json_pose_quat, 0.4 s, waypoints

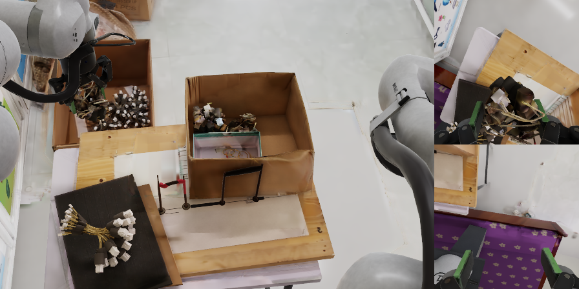R 360 -440 292, 1 3 -100, 30 -95 -2, 85. L 605 242 197, -9 3 -100, 61 -78 -8, 65. Camera -183 -49 1120, 58 -1 -81, -1 -100 0
{"right": {"position": [0.360, -0.440, 0.292], "rotation": [0.013, -0.988, -0.153, -0.006], "gripper": 0.085}, "left": {"position": [0.605, 0.242, 0.197], "rotation": [0.030, -0.944, -0.327, 0.036], "gripper": 0.065}}

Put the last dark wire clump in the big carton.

{"right": {"rotation": [0.012, -0.988, -0.154, -0.005]}, "left": {"position": [0.595, 0.176, 0.234], "rotation": [0.049, -0.888, -0.454, 0.055], "gripper": 0.026}}
